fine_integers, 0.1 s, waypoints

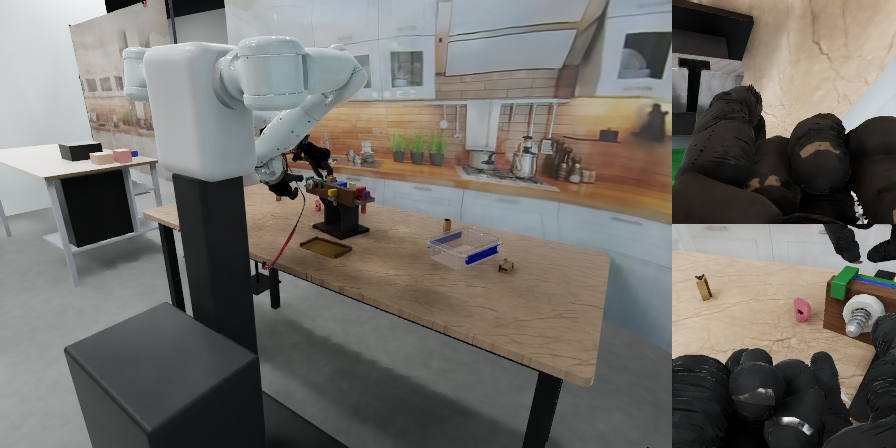R 403 105 178, 99 -10 1, -7 -57 82, 38, tips -13 -125 195, -15 -175 194, 6 -121 124, 17 -127 123, 27 -118 106. L 545 99 166, -11 -27 -96, 57 -80 16, 1, tips 7 128 190, -5 146 194, 3 115 136, 20 117 137, 34 114 113. Camera -528 -766 485, 75 57 -34, 60 -80 0
40341,10540,17790,16449,7511,15820,3771,-1301,-12508,19454,-1475,-17523,19408,566,-12112,12351,1745,-12664,12333,2734,-11845,10565,54507,9937,16578,27685,8554,-2806,131,743,12793,19041,-508,14597,19441,320,11477,13614,2027,11697,13699,3354,11375,11274

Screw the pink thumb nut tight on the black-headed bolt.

40016,10376,18345,17251,6897,15380,4009,-1294,-12510,19453,-1459,-17499,19401,562,-12113,12344,1741,-12663,12327,2734,-11845,10563,55737,11216,15647,27716,9443,-2404,506,499,12616,19159,-608,14807,19556,311,11480,13599,2027,11697,13697,3348,11379,11263
